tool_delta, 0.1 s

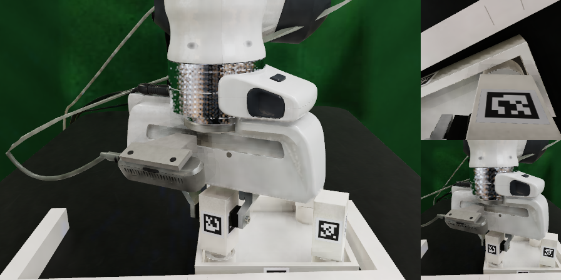R 3 205 388, -1 100 0, -88 -1 47, 30. Camera 283, -1 31 95, 100 3 0

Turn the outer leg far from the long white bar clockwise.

R503496504501500570496
